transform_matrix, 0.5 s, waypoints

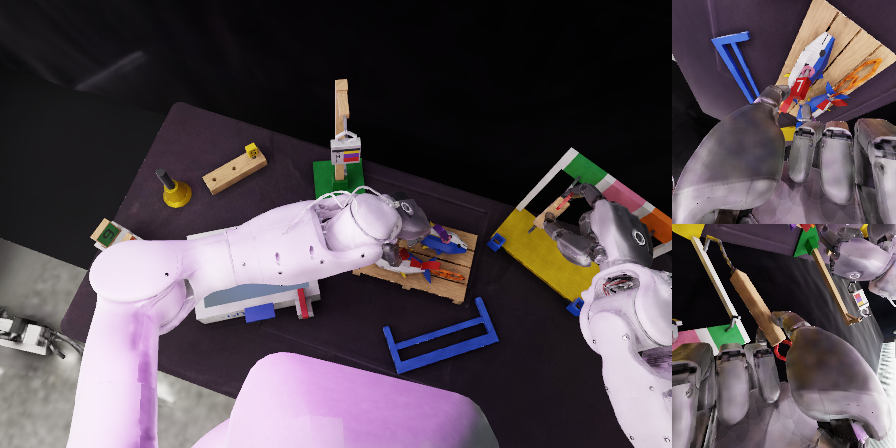R 558 -226 281, 43 50 -75, -86 48 -17, 17, tips -47 -81 193, -46 -107 194, -27 -77 97, -7 -80 91, 11 -88 81. L 476 -17 120, -11 -4 -99, 93 -34 -10, 31, tips -49 75 194, -48 113 194, -27 77 97, -6 80 92, 12 87 83. Camera 179 28 1032, 32 10 -94, 28 -96 0
right matrix: -0.276 -0.860 0.430 0.558 -0.717 0.482 0.504 -0.226 -0.640 -0.169 -0.749 0.281; gripper: 0.017; thumb: -0.047 -0.081 0.193; index: -0.046 -0.107 0.194; middle: -0.027 -0.077 0.097; ring: -0.007 -0.080 0.091; little: 0.011 -0.088 0.081
left matrix: 0.339 0.934 -0.115 0.476 0.938 -0.345 -0.037 -0.017 -0.074 -0.095 -0.993 0.120; gripper: 0.031; thumb: -0.049 0.075 0.194; index: -0.048 0.113 0.194; middle: -0.027 0.077 0.097; ring: -0.006 0.080 0.092; little: 0.012 0.087 0.083

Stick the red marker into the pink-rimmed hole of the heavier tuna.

right matrix: -0.275 -0.860 0.429 0.558 -0.717 0.481 0.505 -0.226 -0.640 -0.168 -0.749 0.281; gripper: 0.000; thumb: -0.048 -0.080 0.194; index: -0.045 -0.107 0.194
left matrix: 0.338 0.934 -0.116 0.477 0.938 -0.345 -0.037 -0.022 -0.075 -0.096 -0.993 0.139; gripper: 0.034; index: -0.047 0.112 0.193
